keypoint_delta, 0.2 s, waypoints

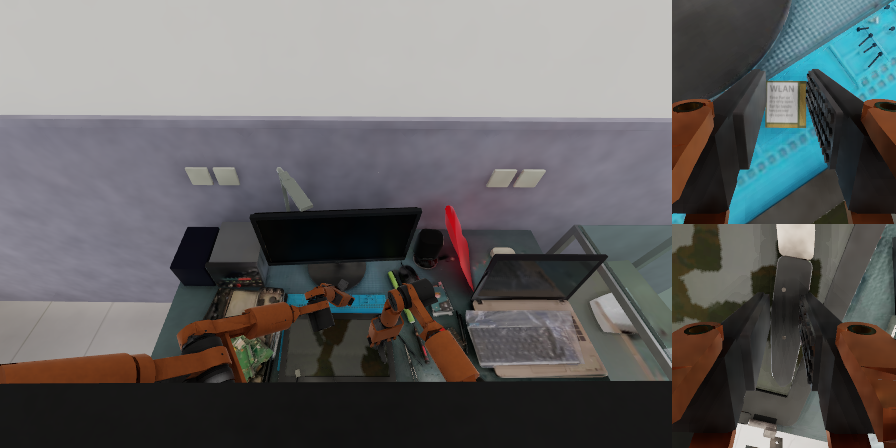R 136 959 298, 0 100 1, 96 0 28, 17. L 33 971 469, 27 87 41, 83 0 -55, 24. Base. Camera 1009, 0 77 64, 100 0 0

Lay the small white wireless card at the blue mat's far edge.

R494503494504500503496500499 L512501502496500503504500499 B500500500
